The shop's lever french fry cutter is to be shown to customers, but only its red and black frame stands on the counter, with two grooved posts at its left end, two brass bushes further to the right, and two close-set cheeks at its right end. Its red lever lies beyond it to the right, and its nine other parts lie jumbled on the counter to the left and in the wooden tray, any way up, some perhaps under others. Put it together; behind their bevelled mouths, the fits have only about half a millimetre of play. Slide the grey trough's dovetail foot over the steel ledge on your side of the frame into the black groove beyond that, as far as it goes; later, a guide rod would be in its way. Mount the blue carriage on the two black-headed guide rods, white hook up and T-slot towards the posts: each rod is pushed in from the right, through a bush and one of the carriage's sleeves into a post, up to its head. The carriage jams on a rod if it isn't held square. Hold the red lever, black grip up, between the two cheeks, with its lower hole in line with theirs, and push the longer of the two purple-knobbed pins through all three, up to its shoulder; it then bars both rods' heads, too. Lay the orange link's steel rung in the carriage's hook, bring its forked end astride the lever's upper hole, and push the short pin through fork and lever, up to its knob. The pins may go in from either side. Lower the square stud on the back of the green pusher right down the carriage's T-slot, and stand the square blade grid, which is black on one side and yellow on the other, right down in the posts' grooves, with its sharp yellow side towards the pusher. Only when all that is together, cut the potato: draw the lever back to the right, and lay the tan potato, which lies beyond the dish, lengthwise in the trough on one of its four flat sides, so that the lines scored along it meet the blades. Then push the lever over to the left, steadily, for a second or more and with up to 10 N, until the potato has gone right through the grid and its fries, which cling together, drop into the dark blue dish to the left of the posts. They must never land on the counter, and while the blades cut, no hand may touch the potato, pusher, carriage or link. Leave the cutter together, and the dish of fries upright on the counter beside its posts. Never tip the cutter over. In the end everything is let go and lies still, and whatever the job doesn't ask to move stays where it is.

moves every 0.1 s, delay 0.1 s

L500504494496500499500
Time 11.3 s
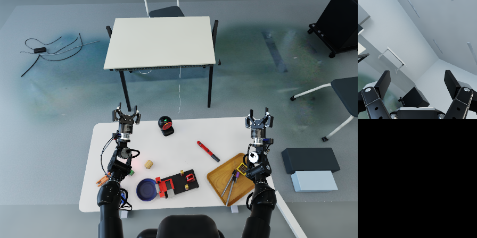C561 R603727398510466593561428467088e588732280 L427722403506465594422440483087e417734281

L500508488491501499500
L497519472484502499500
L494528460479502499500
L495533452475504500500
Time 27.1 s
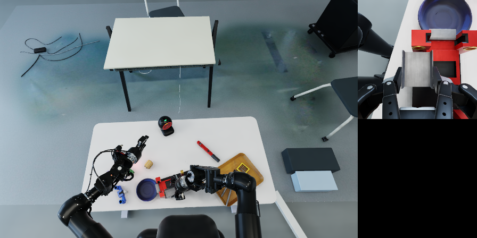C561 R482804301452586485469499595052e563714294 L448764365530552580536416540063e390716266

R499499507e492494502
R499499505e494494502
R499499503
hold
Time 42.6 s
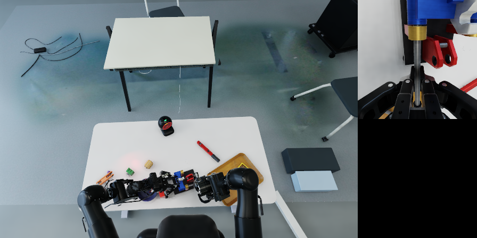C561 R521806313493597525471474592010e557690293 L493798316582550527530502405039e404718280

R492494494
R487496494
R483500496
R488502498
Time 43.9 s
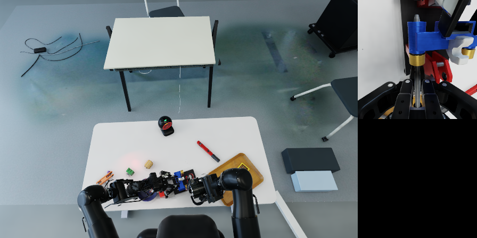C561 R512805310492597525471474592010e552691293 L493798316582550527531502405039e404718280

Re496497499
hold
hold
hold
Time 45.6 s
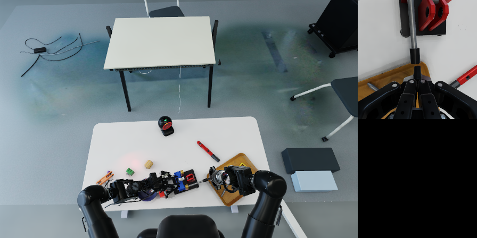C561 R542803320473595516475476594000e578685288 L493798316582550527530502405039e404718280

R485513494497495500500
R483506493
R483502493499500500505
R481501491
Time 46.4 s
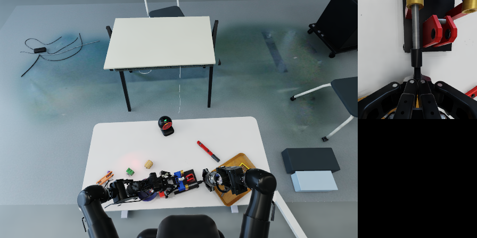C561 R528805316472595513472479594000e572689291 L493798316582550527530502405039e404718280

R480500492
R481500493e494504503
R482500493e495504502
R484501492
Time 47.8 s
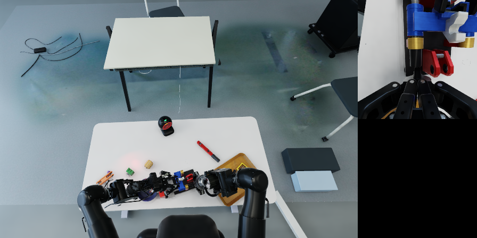C561 R516805312473595513471479593000e566691293 L493798316582550527530502405039e404718280

R496500497
R496500497
R496500497
R496500497
R496500497
R496500497
R496500497
R496499497
R496499497
R496500497
R496500497
R503494498
R510488499
R520471499502498501500
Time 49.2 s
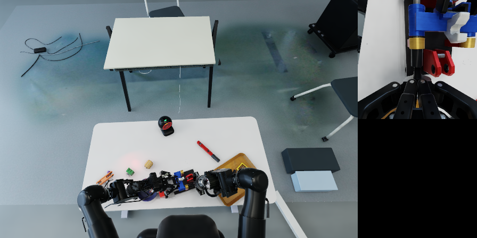C561 R517804311472595512471479593000e567689292 L493798316582550527530502405039e404718280

R528457501505498500500
R545459506508496498514
R561468512511493496509
R571487515508490492515
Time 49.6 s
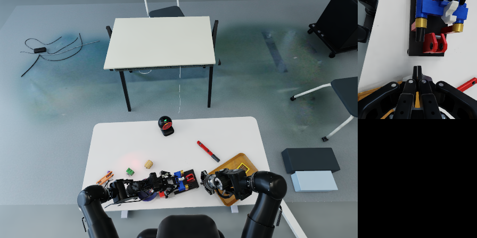C561 R531791311473595517463473589006e577678285 L493798316582550527530502405039e404718280

R571499516505487489509
R571513518502483485513e513507497
R570522517498480483508e505516507
R559536513493478484505
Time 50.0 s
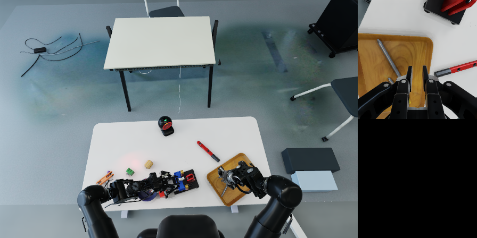C561 R562794319487598517435479573023e584678282 L493798316582550527531502405039e404718280

R548545509489477484500
R527542503490483489500
R513535500493489493500
R505520498496495497500
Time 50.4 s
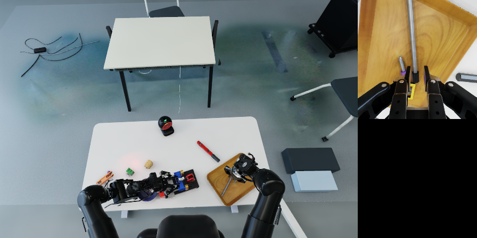C561 R574807322499600504418497557024e579688288 L493798316582550527530502405039e404718280

R502507499
R502501500
hold
hold
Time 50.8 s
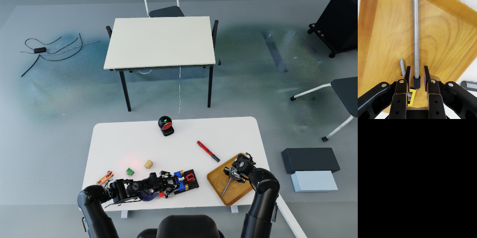C561 R574811322501600502417499555024e577693290 L493798316582550527531502405039e404718280

R502500500
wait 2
R501509500
R501517500500499499500
R500522499
R499523500
R500519500
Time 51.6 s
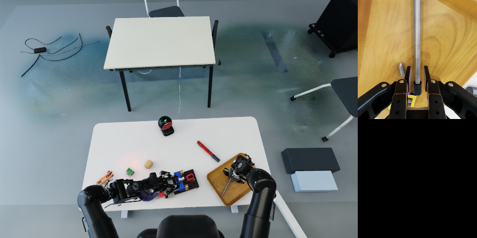C561 R575818322502600502416500555024e577698291 L493798316582550527531502405039e404718280

R499515499
R499507500
R499503500
R500500502500500500476
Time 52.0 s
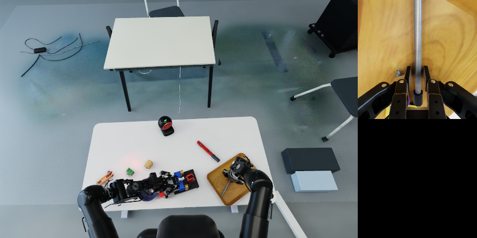C561 R575822322502600502416500555024e576702292 L493798316582550527531502405039e404718280

R500500501500500500476
R499500501500500501486
R499500500500500501490
R499500500500500500490
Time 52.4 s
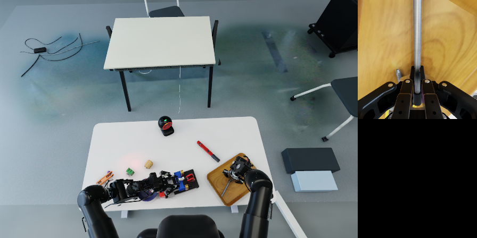C561 R575822322501600502416500555010e576702292 L493798316582550527531502405039e404718280

R500500500500500500490
hold
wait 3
R500490500
R500479500
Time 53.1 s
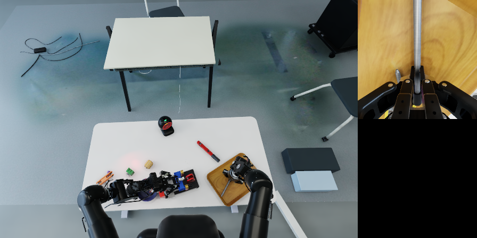C561 R575821322501600501416500555010e576701292 L493798316582550527531502405039e404718280

R496462509505505501490
R492450516510510502490
R476458534515520505490
R460471548518527509490
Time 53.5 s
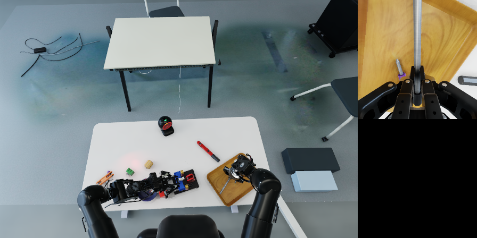C561 R571808325499600510423493564010e578691290 L493798316582550527531502405039e404718280

R448489546513529510490
R443501539507530510490
R439508521501524508490
R440510505497518506490
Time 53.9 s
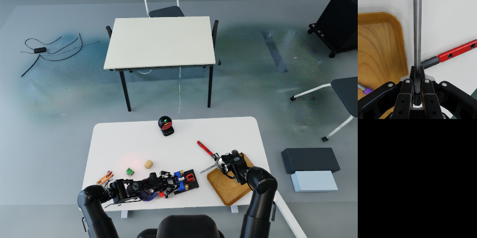C561 R547804343493596527463472589010e572692291 L493798316582550527531502405039e404718280

R453507496497509503490
R467504492498502501490
R485501494
R494500498
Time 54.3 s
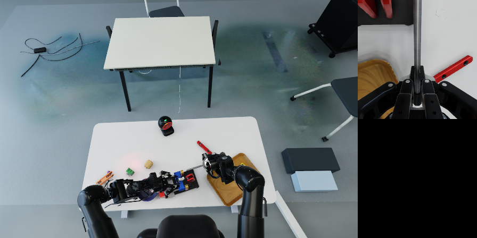C561 R533806340492597524471474592010e565695294 L493798316582550527531502405039e404718280

hold
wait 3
R495499499 L500500500501500501500
R489499498 L500499500
R484499496
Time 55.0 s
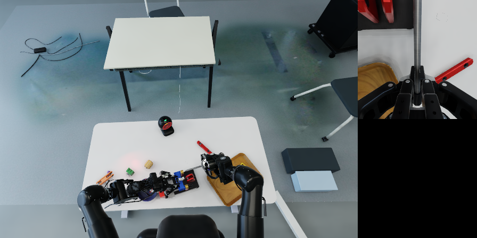C561 R531806340493597524471475592010e564696294 L493798316582551528531503405039e404718280

R484499496
R490499497
R496499499
hold
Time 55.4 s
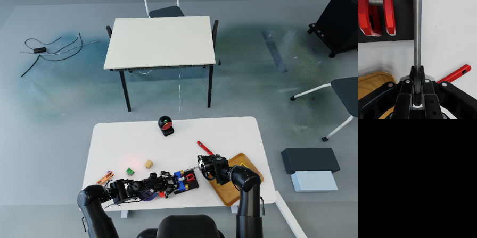C561 R527805339492597524471475592010e561696294 L493798316582551528531503405039e404718280

hold
R493499499
R487500497
R485499498
R489497500
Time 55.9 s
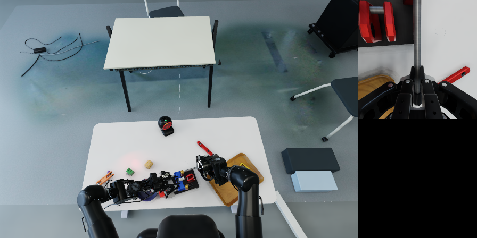C561 R524805338492597524471474592010e560696294 L493798316582551528530503405039e404718280

R494500498
R496503496
R495503499
R495503502e501508501
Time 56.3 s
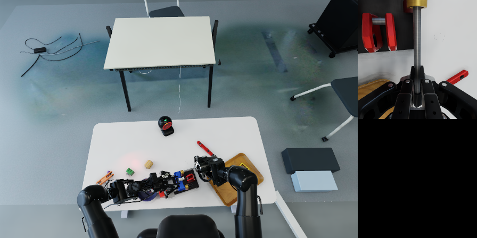C561 R522806337492597525471474592010e559696294 L493798316581551528530503405039e404718280

R495499499e504504500
R498495495
R494497496
R488501498
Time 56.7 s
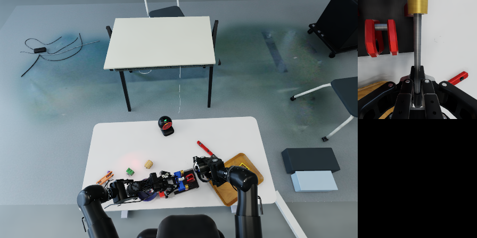C561 R521805336493597525471474592010e559697294 L493798316581551528530503405039e404718280

R490502499
R496501499
hold
hold
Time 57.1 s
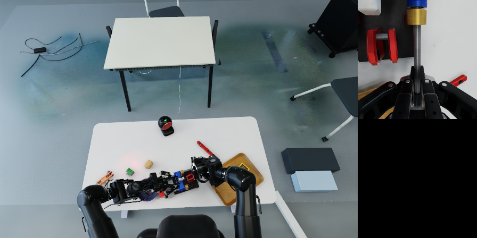C561 R518805336492597525471474592010e557697295 L493798316581551528531503405039e404718280

R495501499500500500508
R490501497
R487500497
R489500497
R494500498
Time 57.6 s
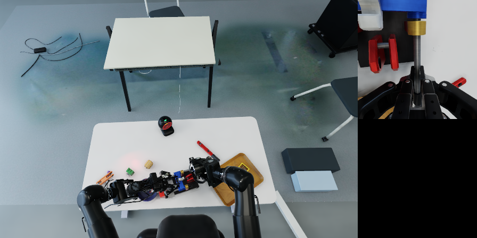C561 R514805335492597524471474592010e556698295 L493798316581551528531503405039e404718280

R498500499
hold
hold
R500500500500500500514
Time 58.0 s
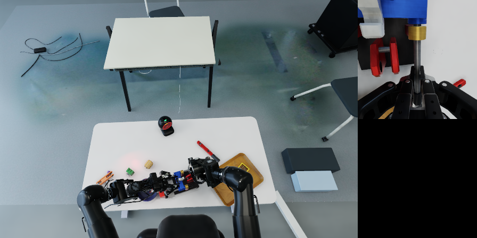C561 R514805334492597525471474592010e555698295 L493798316581551528530503405039e404718280

R500500500500500500508
R500494499
R501487497
R501484497
